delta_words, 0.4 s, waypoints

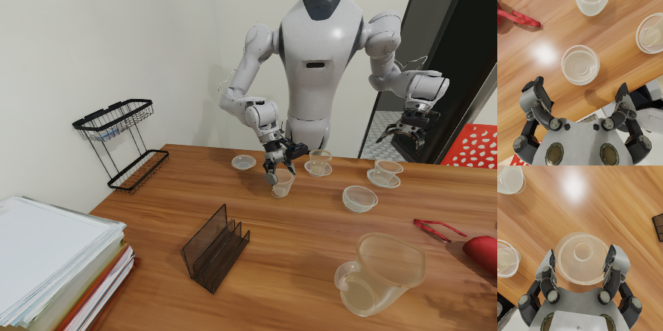R 109 463 551, 31 83 -47, -84 0 -55, 93. L 554 419 659, -39 82 -42, -75 -1 67, 121. Camera 565, -2 58 81, 100 4 0

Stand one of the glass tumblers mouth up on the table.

R right 2 down 12 near 2 tipaway 0 close 41 L right 0
